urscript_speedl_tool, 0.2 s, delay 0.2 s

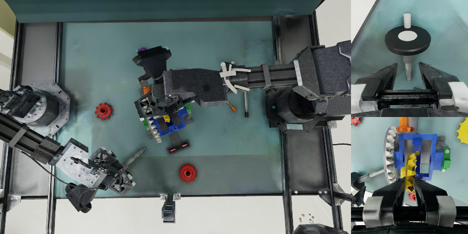R -24 585 121, -12 99 -1, 92 12 36, 13. L -175 719 -56, 1 100 1, -68 0 74, 38. Camera 797, 2 99 16, 100 -2 0

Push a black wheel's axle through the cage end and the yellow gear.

speedl(in_tool([0.000, 0.000, 0.000, 0.00, 0.00, 0.00]), a=5) # right
rq_move(255) # right
speedl(in_tool([-0.001, -0.002, 0.028, 0.00, 0.00, 0.00]), a=5) # left
rq_move(91) # left
